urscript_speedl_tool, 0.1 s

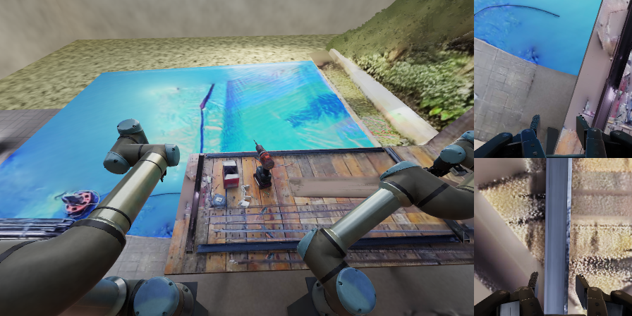R 1053 862 649, 0 100 0, -100 0 -4, 48. L -386 708 534, -1 100 0, 94 1 34, 48. Camera 928, -1 72 69, 100 1 0

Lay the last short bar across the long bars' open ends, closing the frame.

speedl(in_tool([0.000, 0.000, 0.000, 0.00, 0.00, 0.00]), a=5) # right
rq_move(116) # right
speedl(in_tool([0.000, 0.000, 0.000, 0.00, 0.00, 0.00]), a=5) # left
rq_move(115) # left
